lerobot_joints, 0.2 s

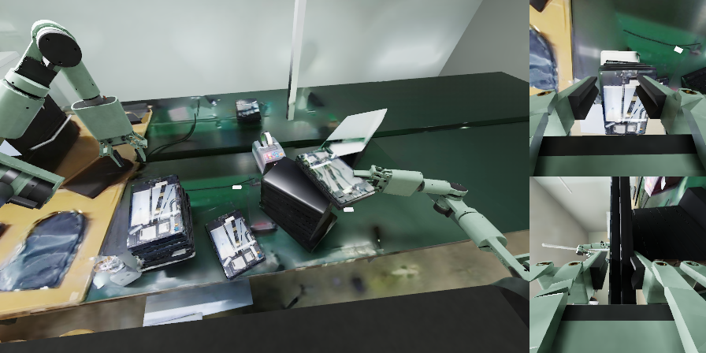R joints 105 -60 -81 -48 129 93 -14, 559 -366 255, 23 97 3, -3 4 -100, 27. L joints 19 67 -59 -82 -64 125 -69, 629 362 350, 0 0 -100, 25 -97 0, 51. Torso joints 669. Base. Head -6 48. Camera 105 -4 810, 66 -7 -75, -10 -99 0
{"right_j1.pos": 105.4, "right_j2.pos": -60.2, "right_j3.pos": -81.3, "right_j4.pos": -47.5, "right_j5.pos": 129.1, "right_j6.pos": 93.3, "right_j7.pos": -13.5, "right_grip.pos": 36, "left_j1.pos": 19.5, "left_j2.pos": 67.5, "left_j3.pos": -58.6, "left_j4.pos": -82.0, "left_j5.pos": -64.0, "left_j6.pos": 124.9, "left_j7.pos": -69.2, "left_grip.pos": 67, "t1.pos": 668.5, "forward.pos": 0.0, "left.pos": 0.0, "turn_left.pos": 0.0, "pan.pos": -6.0, "tilt.pos": 47.9}

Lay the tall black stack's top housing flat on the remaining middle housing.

{"right_j1.pos": 103.8, "right_j2.pos": -60.5, "right_j3.pos": -80.9, "right_j4.pos": -51.1, "right_j5.pos": 129.1, "right_j6.pos": 91.6, "right_j7.pos": -12.8, "right_grip.pos": 20, "left_j1.pos": 19.5, "left_j2.pos": 67.5, "left_j3.pos": -58.6, "left_j4.pos": -82.0, "left_j5.pos": -64.0, "left_j6.pos": 124.9, "left_j7.pos": -69.2, "left_grip.pos": 67, "t1.pos": 668.5, "forward.pos": 0.0, "left.pos": 0.0, "turn_left.pos": 0.0, "pan.pos": -6.0, "tilt.pos": 47.8}
